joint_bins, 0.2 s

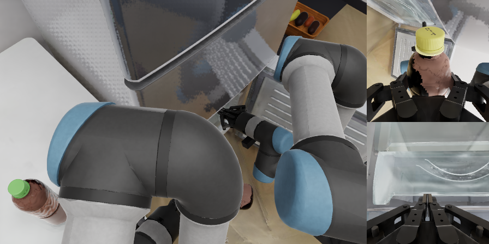R joints -238 23 88 -248 -42 145, 500 -456 -283, 89 -3 -46, 3 100 0, 1. L joints -232 -11 129 -266 -116 -88, 313 -105 -11, 13 -87 -48, 30 -42 85, 61. Camera 187 59 757, 33 -33 -89, -71 -71 0

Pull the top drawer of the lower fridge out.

127 128 120 89 137 166 0 128 128 128 128 128 128 65
